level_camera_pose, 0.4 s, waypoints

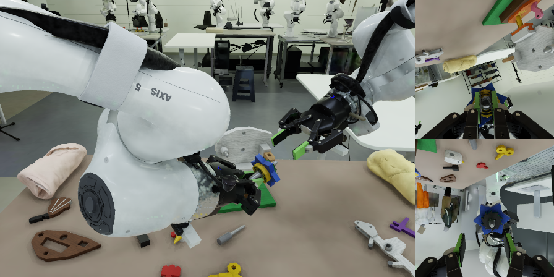R 169 298 546, -79 41 -46, 52 5 -85, 60. L 89 339 481, 61 41 68, -60 -32 73, 16. Camera 541, 0 45 89, 100 0 0
R542574387421541454552505415060 L522585370561541568440468573016

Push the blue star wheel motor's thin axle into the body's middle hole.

R552557409430568479551528419071 L524586376549550572427478565000
